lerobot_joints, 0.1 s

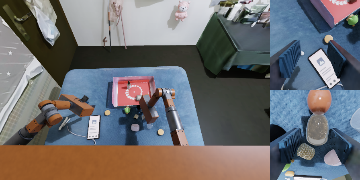R joints 117 -108 -88 -60 -3 91 78, 386 -57 21, -8 23 -97, -95 -33 0, 48. L joints -87 -66 132 -128 -7 80 -18, 409 270 154, 43 -27 -86, -52 -86 0, 43. Torso joints 14. Base. Head 0 57. Camera 63 2 857, 54 -1 -84, 0 -100 1
{"right_j1.pos": 116.8, "right_j2.pos": -108.3, "right_j3.pos": -88.2, "right_j4.pos": -60.5, "right_j5.pos": -3.4, "right_j6.pos": 91.2, "right_j7.pos": 78.4, "right_grip.pos": 55, "left_j1.pos": -87.1, "left_j2.pos": -66.4, "left_j3.pos": 131.6, "left_j4.pos": -127.9, "left_j5.pos": -6.9, "left_j6.pos": 79.9, "left_j7.pos": -18.2, "left_grip.pos": 48, "t1.pos": 13.9, "forward.pos": 0.0, "left.pos": 0.0, "turn_left.pos": 0.0, "pan.pos": 0.0, "tilt.pos": 57.2}

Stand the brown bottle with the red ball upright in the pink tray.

{"right_j1.pos": 117.2, "right_j2.pos": -105.5, "right_j3.pos": -81.4, "right_j4.pos": -58.0, "right_j5.pos": 5.9, "right_j6.pos": 92.4, "right_j7.pos": 71.8, "right_grip.pos": 55, "left_j1.pos": -87.1, "left_j2.pos": -66.4, "left_j3.pos": 131.6, "left_j4.pos": -127.9, "left_j5.pos": -6.9, "left_j6.pos": 79.9, "left_j7.pos": -18.2, "left_grip.pos": 48, "t1.pos": 13.9, "forward.pos": -0.1, "left.pos": -0.1, "turn_left.pos": 0.0, "pan.pos": 0.0, "tilt.pos": 57.1}
